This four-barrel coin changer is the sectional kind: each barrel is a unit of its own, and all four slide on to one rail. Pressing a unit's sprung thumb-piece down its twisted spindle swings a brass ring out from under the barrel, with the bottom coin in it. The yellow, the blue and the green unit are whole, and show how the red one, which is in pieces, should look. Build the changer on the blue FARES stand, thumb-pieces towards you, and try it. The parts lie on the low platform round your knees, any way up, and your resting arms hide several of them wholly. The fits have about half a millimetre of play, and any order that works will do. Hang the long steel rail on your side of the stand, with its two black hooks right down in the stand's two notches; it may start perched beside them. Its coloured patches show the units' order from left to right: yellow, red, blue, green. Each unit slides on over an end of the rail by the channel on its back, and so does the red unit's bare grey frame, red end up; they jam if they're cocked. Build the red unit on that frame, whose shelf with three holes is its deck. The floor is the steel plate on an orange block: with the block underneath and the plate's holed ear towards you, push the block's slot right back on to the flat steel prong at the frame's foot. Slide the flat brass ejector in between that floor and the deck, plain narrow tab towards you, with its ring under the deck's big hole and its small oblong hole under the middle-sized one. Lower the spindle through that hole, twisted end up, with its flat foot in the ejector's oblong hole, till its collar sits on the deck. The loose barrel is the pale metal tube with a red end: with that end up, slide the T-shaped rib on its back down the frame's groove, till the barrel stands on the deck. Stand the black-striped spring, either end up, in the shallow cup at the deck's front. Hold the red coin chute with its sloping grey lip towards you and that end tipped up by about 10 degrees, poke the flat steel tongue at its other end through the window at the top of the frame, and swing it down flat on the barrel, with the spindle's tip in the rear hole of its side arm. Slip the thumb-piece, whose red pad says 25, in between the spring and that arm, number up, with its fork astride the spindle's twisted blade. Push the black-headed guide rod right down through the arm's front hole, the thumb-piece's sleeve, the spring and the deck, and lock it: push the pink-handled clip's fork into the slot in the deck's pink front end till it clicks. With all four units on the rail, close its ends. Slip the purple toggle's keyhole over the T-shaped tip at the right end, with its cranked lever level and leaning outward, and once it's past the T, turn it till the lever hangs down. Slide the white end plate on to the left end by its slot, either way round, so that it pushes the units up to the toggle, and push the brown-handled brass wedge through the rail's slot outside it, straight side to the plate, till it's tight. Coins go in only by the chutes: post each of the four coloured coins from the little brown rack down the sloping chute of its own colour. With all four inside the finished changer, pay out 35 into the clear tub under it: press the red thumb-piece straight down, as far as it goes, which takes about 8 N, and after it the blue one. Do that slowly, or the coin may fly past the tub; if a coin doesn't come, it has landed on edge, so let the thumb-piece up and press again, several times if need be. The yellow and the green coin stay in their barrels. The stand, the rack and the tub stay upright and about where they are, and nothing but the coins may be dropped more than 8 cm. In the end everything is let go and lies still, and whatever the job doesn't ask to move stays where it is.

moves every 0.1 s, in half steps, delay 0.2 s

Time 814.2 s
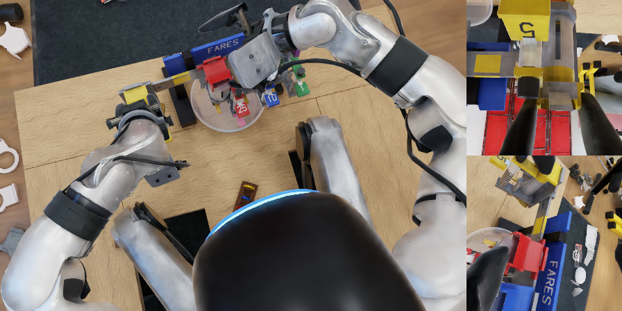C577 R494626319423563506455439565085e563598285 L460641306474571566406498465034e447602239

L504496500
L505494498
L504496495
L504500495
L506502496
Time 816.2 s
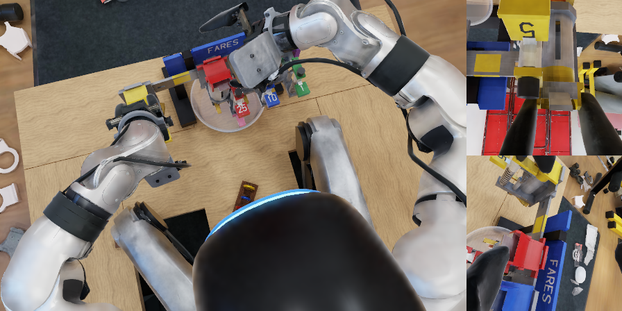C577 R495625320423564506455439565085e564598285 L460641306474570566406498465034e447602239

R512494503
R516494504
R518494503
R517494505
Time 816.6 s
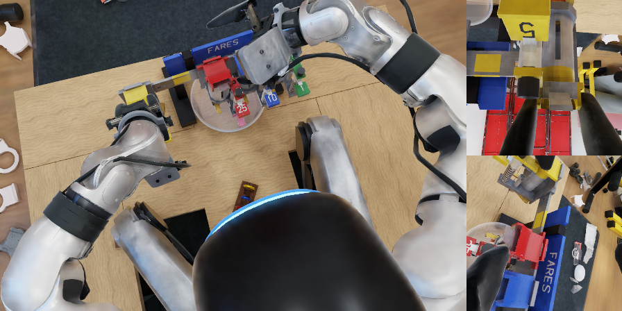C577 R498624320423563506454439565085e565597285 L460641306474570566406498465034e447602239

R517494505
R512496503
R508498501
R504500500
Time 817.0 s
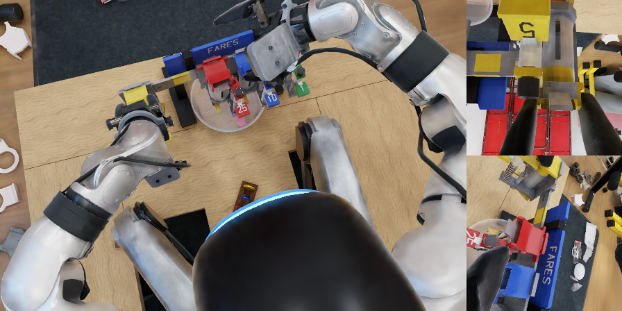C577 R500623321423563506455439565085e567596284 L460641306474570566406498465034e447602239

hold
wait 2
L507500503501502498490
L514498503502504496490
L516496504502506494490
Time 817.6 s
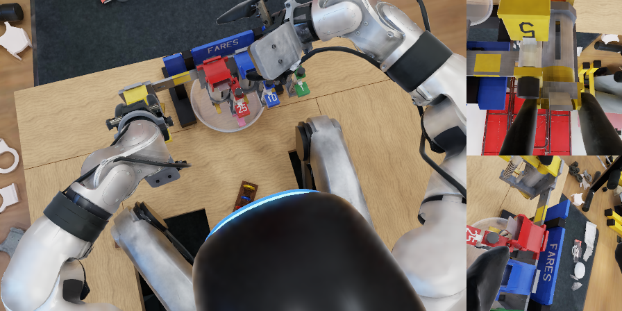C577 R501623321423563506455439565085e567596284 L460641306474570566406498465034e447602239

L519496506502506494490
L525496508503508493490
L527494509503508493490
L530494510503508493490
L537494511503508493490
L540494512503508493490
L542496513504510491490
L548496515504510491490
L550496516505512489490
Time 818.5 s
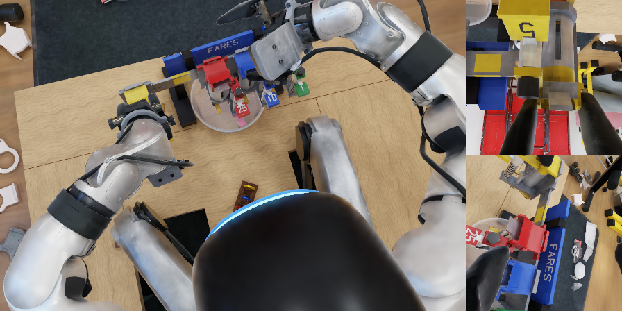C577 R501623321423563506455439565085e567596284 L460641306471570565407496463034e448603240

L551496517505512489490
L537496511502508494490
L535496510502506494490
L533496509502508494490
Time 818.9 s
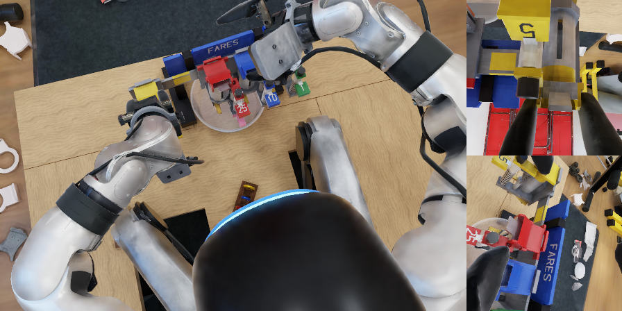C577 R501623321423563506455439565085e567596284 L464641308474570566407499465034e449603241

L533496509502510494490
L533498509503510493490
L533496509503510493490
L533496509503512493490
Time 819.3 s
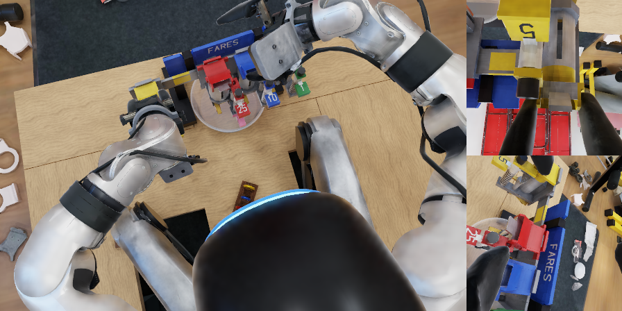C577 R501623321423563506455439565085e567596284 L464641308473570566407498463034e450603242

L533498509503512493490
L533498509503512493490
L533496509503512493490
L527496507503512493490
L522496505504512491490
L518494503504514491490
L524494504504512491490
L528494505502510494490
L500500500500500500490
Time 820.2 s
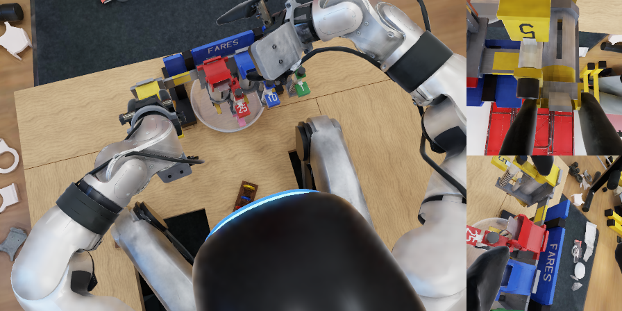C577 R501623321423563506455439565085e567596284 L465641308477570567406501467034e449603241

L500500500
hold
hold
L510498502502506496490
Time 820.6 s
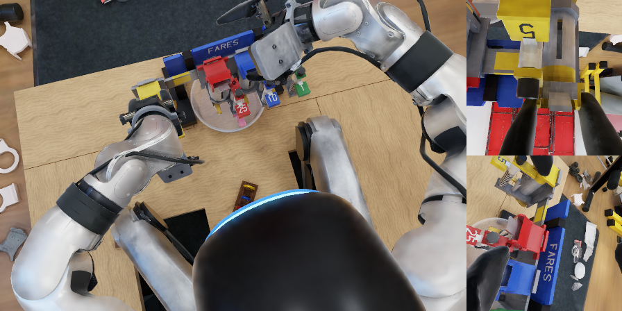C577 R501623321423563506455439565085e567596284 L465641308477570567406501466034e449603241

L516496502502508494490
L523494503503512493490
L523494503503510493490
L529494503503510493490
L530494506503510493490
L536492506503510493490
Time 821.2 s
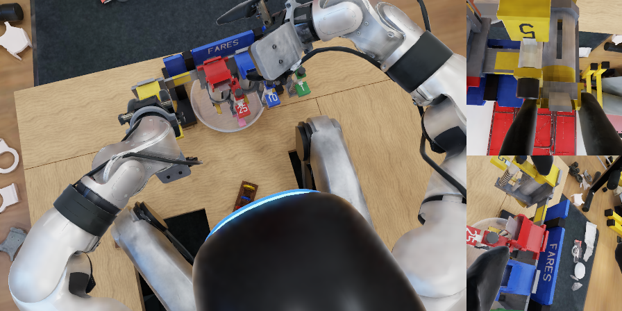C577 R501623321423563506455439565085e567596284 L465641308478570568405502468034e449603241

L536492506503510493490
L540494508503510493490
L539492510502510494490
L543492511502510494490
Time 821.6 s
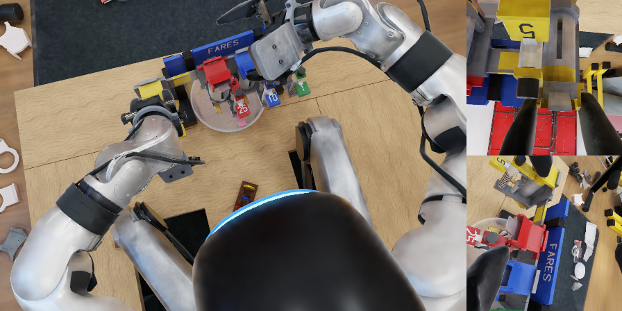C577 R501623321423563506455439565085e567596284 L467640308478570568405502468034e450603242

L537494509502510494490
L537494509503510493490
L537494509502510494490
L541494510502510494490
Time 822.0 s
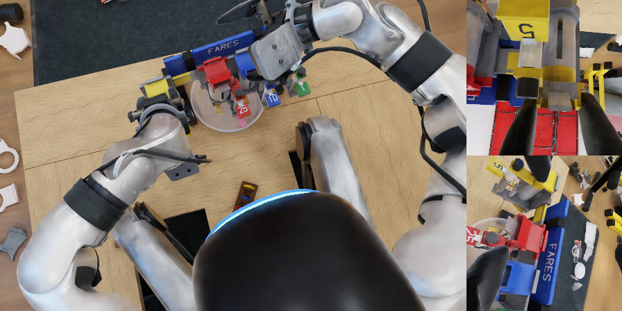C577 R501623321423563506455439565085e567596284 L469640309479570568405502468035e451604243

L537494509502508494490
L529494508502508494490
L526494506502508494490
L524494505502510494490
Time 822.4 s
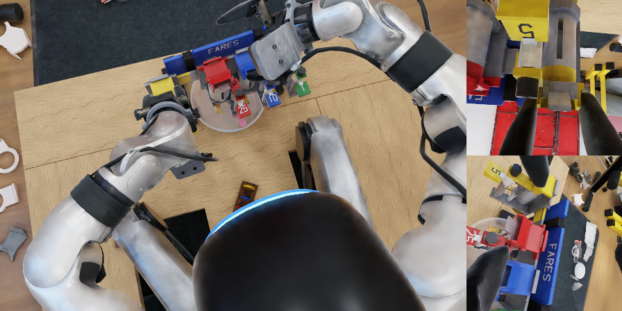C577 R501623321423563506455439565085e567596284 L471640310479570568405503468035e451604244

L524494505502510494490
L524494505502508494490
L522494505502508494490
L522494505502508494490
L524494505502508494490
L527492507502506496490
L533492509503504499490
L534492512503502499490
L532492511
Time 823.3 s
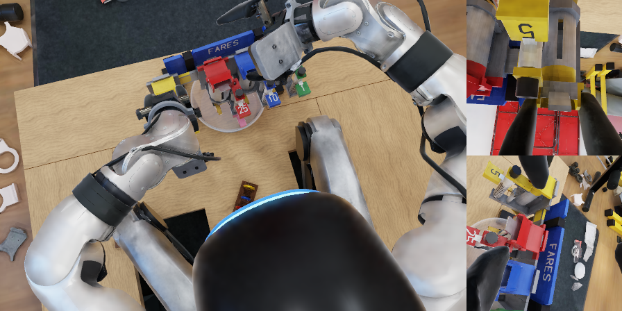C577 R501623321423563506455439565085e567596284 L473640311479570568405502468035e453604246

L530492510
L527492509
L529492510
L530492510
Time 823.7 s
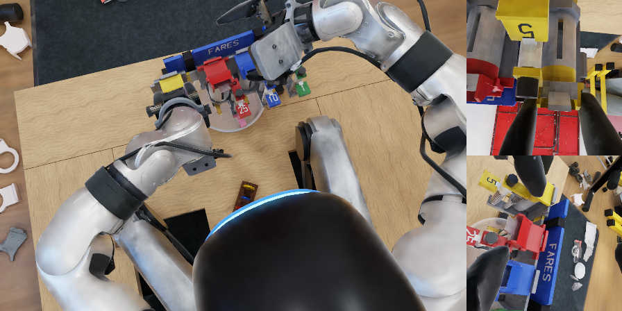C577 R501623321423563506455439565085e567596284 L476640311478570568406502467035e455605248

L529492510
L528492511
L529492510
L529492510
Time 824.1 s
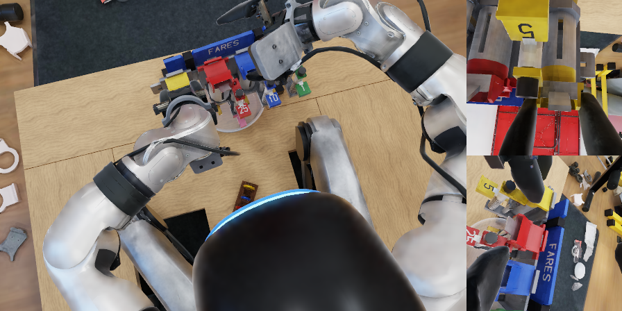C577 R501623321423563506455439565085e567596284 L478640312478570568406502467035e456605249

L522492509
L519492508
L515492506
L513492505
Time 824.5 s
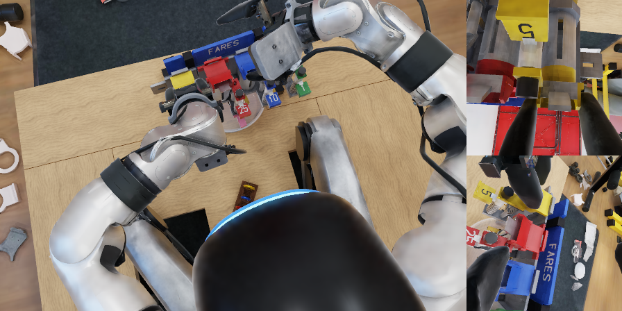C577 R501623321423563506455439565085e567596284 L480640313478570568406502467035e457605250

L513492505
L515492506
L513492505
L513492505
L509496504501504498490
L506498502501502498490
L504498502
L506498502
L506498502
L506498502
L506498502
L506498502
L506498502
L506498502
L506498502
L506498502500502500514
L506498502500502500512
L504498502500502500509
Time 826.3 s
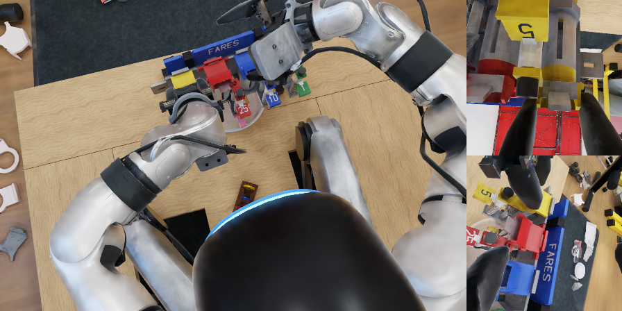C577 R501623321423563506455439565085e567596284 L481640313481570569405504469040e458605250

L491506496
L484510496497494503500
L484510496497494503500
L482510497497494503500
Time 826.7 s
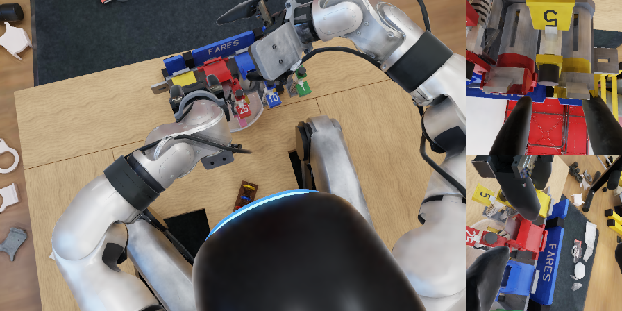C577 R501623321423563506455439565085e568597284 L484639314483570570404506472044e458605251

L484510498497494503500
L484510498497494503500
L482510497497494503500
L483510495497494503500
L483510495497494503500
L482510497497494503500
L482510497497494503500
L482510497497494503500
R497498501495510511500 L484506491497494503500
R495496502491520522500 L486500488496494505500
R496492505488526530500 L488490476496494505500
R499486508487528531500 L491484470497494503500
R507484514488530530500 L495480465497494492535
R513482516490532529500 L499480465493492480535
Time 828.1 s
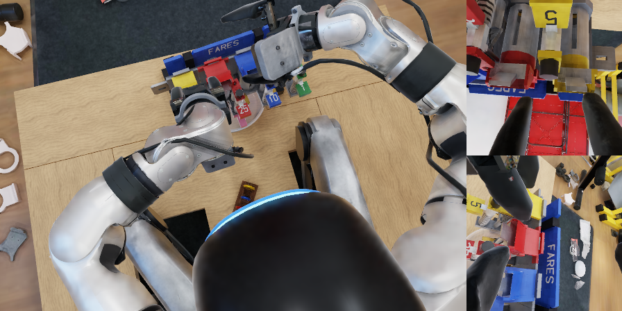C577 R501623322415551515477439576085e572599281 L484635310484570570404506472051e456604250

R522482520491534527500 L496492472491490468522
R528484520492534525500 L495504481490490461505
R537484521493536523500 L490508487491490459500e476498473
R542484524494538521500 L489504491491488458500e476498473
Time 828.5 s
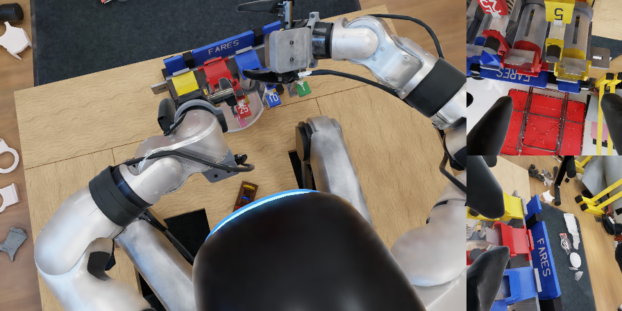C577 R506622325413539531502442581085e577600278 L485632307496574567408524468079e453603246

R551486523496538520500 L486502492491488458500
R557488523497540518500 L488496493494488456500
R564488522498540514500 L479492494496488457500
R567486521499540513500 L474488494498486456500
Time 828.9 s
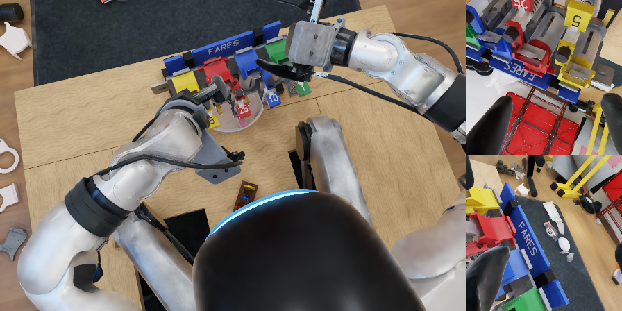C577 R515621329419533548525446580085e583598273 L485630306511574566417543465079e450603242

R575488518500540511500 L470484494500486457500
R578488515501542509500 L469480496502486458500
R550486510501526507500 L476490496501490472500
R547484506504526506500 L472488495502490475500
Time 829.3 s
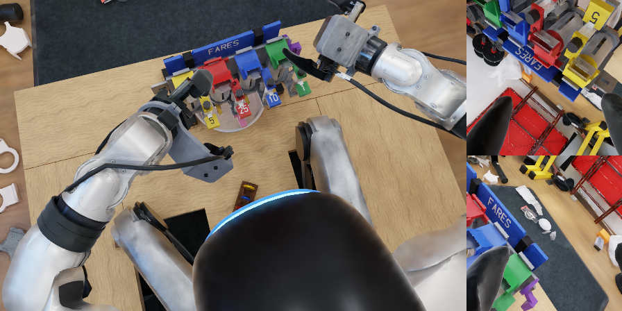C577 R530621332434530569549448570085e588594267 L482625305527566570436566462079e446604235

R562490506503530503500 L466484495503488471500
R555494503502526501500 L466488495502488475500
R555486503506526502500 L464484494504488474500
R566486501506530500500 L458478492505488472500
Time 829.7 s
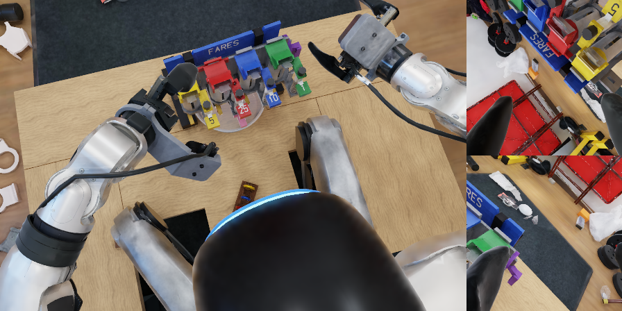C577 R540620333444529578559448562085e591588264 L479621305533559574447576463079e444603231

R559490498504526500500 L461482490504488476500
R523484501506512502500 L457472489509488473500
R503486503505504504500 L447464487513486469500
R504496502 L437454481515484467500
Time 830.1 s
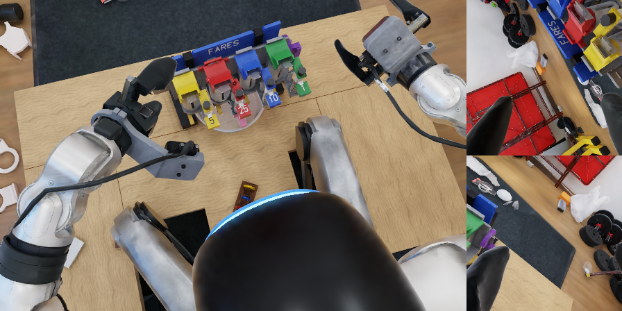C577 R549619332456528586567446552085e591582261 L474615303538548579462586466079e442602225

R506502500 L437448479518484466500
R504504500 L452464485512488477500
R504504502 L453462483514488476500
R506504500 L446458478518488473500
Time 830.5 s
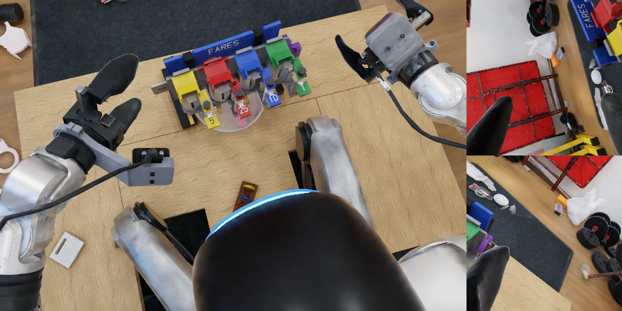C577 R549617332456526586567447551085e591581261 L466605300539531587480595475079e441599217

R509510499 L452474480510488480500
R507510499 L454464479513490479500
R504504500 L448458474516488476500
R507508499 L451470478513488479500
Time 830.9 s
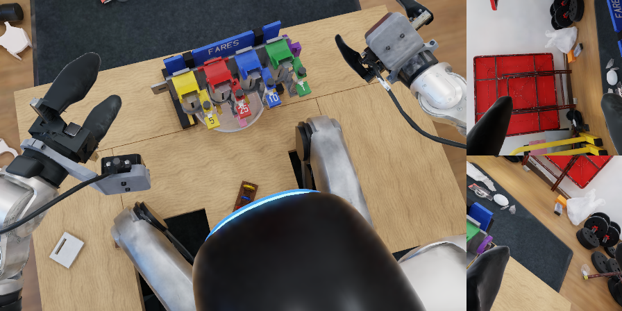C577 R548617333456526586568446551085e591581261 L459597297538514591496599487079e441595211

R507508499 L453464477516488476500
R506506500 L449460472520488472500
R506506500 L439462471520488467500
R506506500 L442464472521488463500
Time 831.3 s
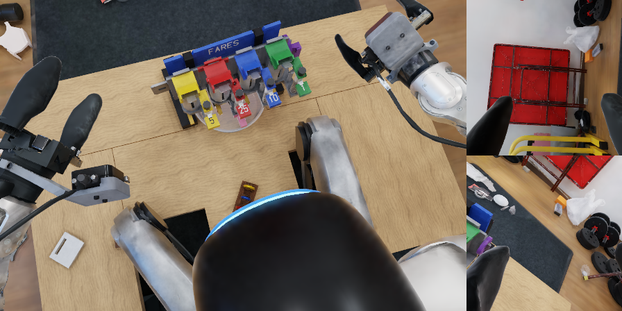C577 R548617333456526586568446551085e591581261 L452590292534497594512599499079e442590206

R507508499 L438472472520486463500
R507508499 L434482471516486461500
R504506500 L433494475514484460500
R503504499 L433508479510484461500
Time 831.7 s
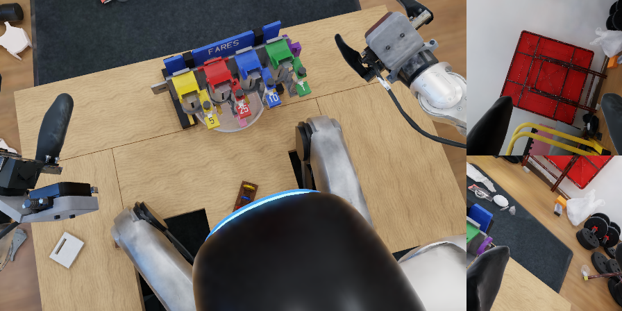C577 R549618332456526586568447551085e591581261 L445584288528477593531594513079e443587205

R503506499 L435524484505484461500
R505506498 L434532488504484458500
R504506500 L435544489501484460500
R504506500 L434548488499482461500
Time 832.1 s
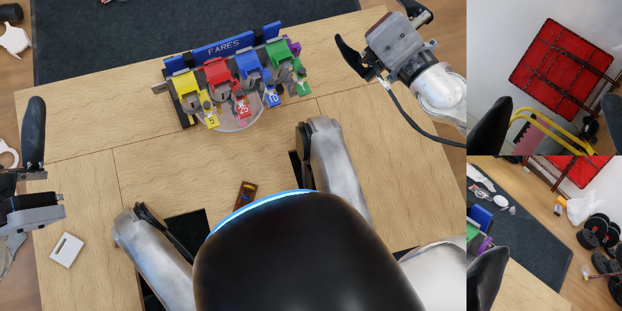C577 R548617332456526586568447551085e591581261 L437584285514464592553581524079e443590205

L436558487498482462500
R507508499 L437562485496480462500
R507508499 L441572487494480461500
R505508498 L445578486493480460500
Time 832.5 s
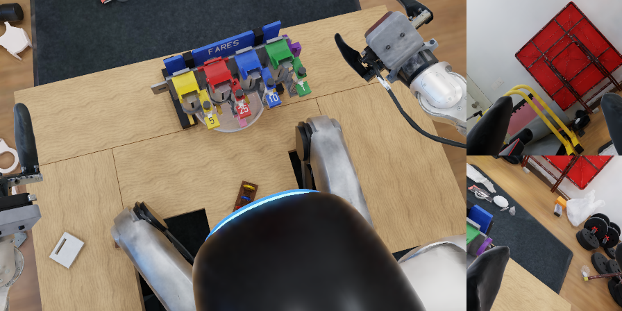C577 R549617332456526586568447551085e591581261 L426593283493459591572561533079e442598205

R503504499 L448586485490480461500
R503504499 L449590483489480463500
R504504500 L462566487489486478500
R504504500 L466568484487486479500
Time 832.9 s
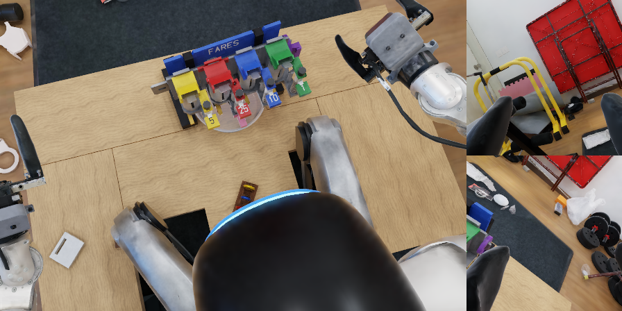C577 R549618332456526586568447551085e591581261 L419604282474463589581542541079e443604205

R504504500 L465578479486484477500
R504504500 L472570480487486479500
R504504500 L472572478487484479500
L472582473484482476500
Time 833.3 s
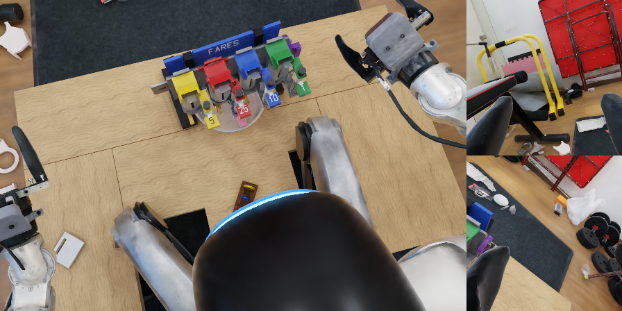C577 R549618332456526586568447551085e591581261 L416613280464468588583531546079e444608205

L476576475485484479500
L477576471485484479500
L479584468483484478500
L482580469484486481500
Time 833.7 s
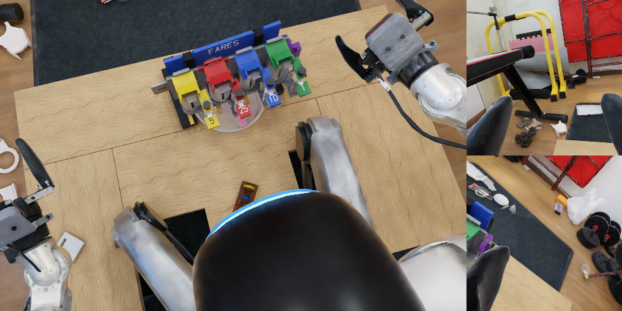C577 R549618332456527586568447551085e591581261 L412623277452477585583520553079e445612204

L484580465482484480500
L486586460480482479500
L490582461482484480500
L496582462482486480500
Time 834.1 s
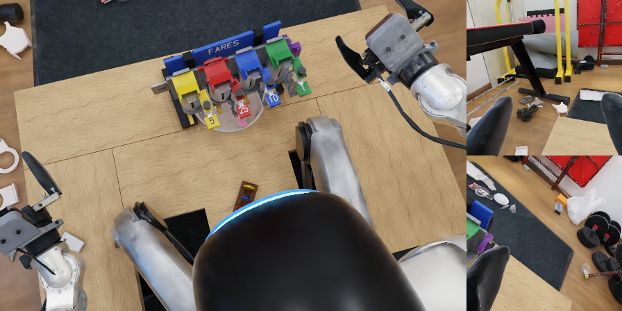C577 R549618332456527586568447551085e591581261 L410636273439491579578509561079e448617203

L497586455480484479500
L495584455480486481500
L498582452480486481500
L502586447480484481500
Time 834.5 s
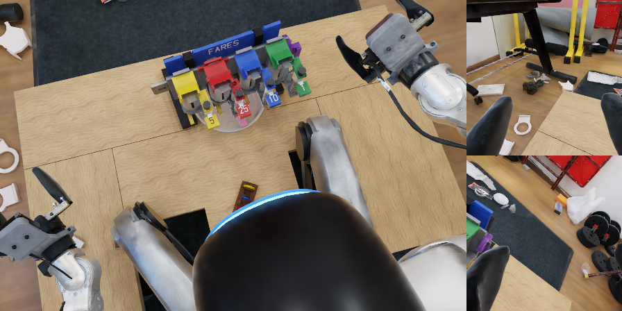C577 R549618332457527586568447551085e591581261 L410648268431504573573501569079e450620202

L506584448479486483500
L509582445477486482500
L512584440475486481500
L513582441477486482500
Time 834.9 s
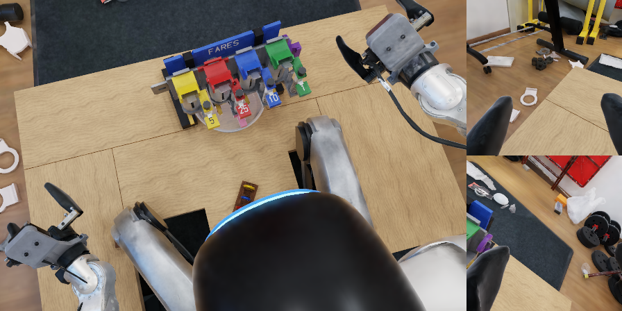C577 R549618332457527586568447551085e591581261 L411660261425517564565497576079e453624201

L520580441478486480500
L519578437475486481500
L521576437477488482500
L517556453481494488500
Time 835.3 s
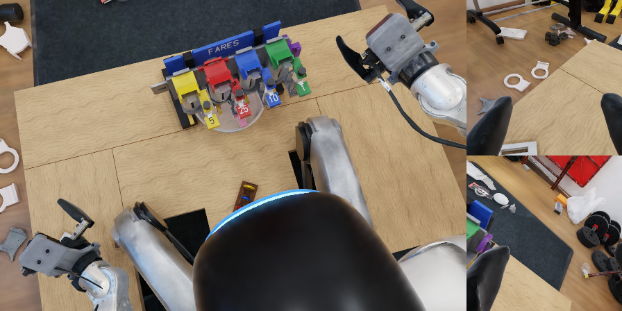C577 R549618332457527586568447551085e591581261 L413670255422530555556495582079e455626200

L514546454481496492500
L515542452481498492500
L518544451481498492500
L516540457483498493500
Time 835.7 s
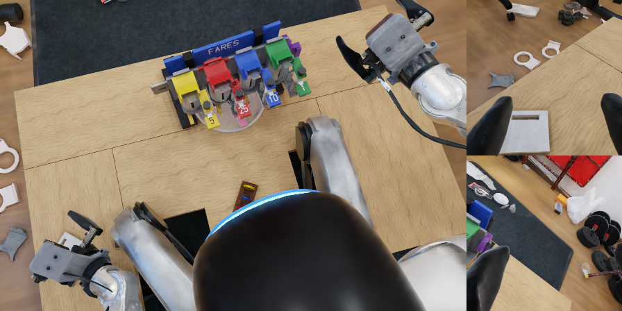C577 R549618332457527586568447551085e591581261 L416677250422540548551495586079e457628199

L516536461484498496500
L511532461484500496500
L511530461484502496500
L511528463484502496500
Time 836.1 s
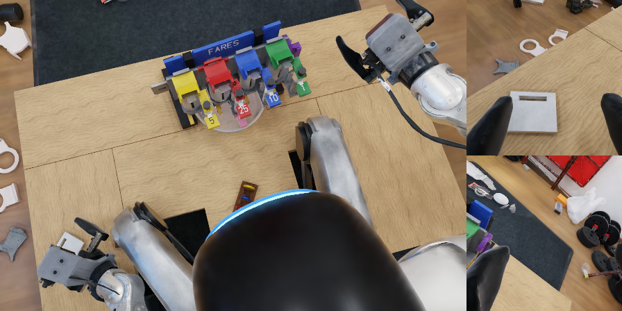C577 R549618332457527586568447551085e591581261 L418681247422544545547495588079e458628198

L511528463484502496500
L512528466486502497500
L511524468487502499500
L508518471487504499500
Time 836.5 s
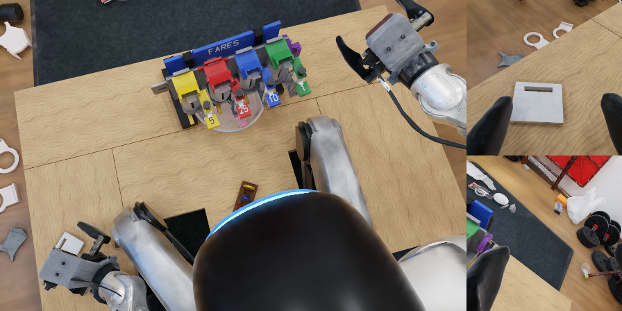C577 R549618332457527586568447551085e591581261 L419683246422547542546496589079e459629198

L504514474488504502500
L505512476488506502500
L506514474488506502500
L505512476488506502500
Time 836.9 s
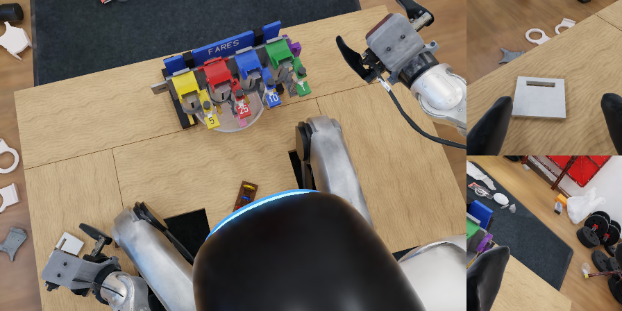C577 R549618332457527586568447551085e591581261 L419683245422547541545496589079e459629198

L505512476490506503500
L505512476490506503500
L505512478491506501500
L505512476488506502500
L505512476489506500500
L505512476488506502500
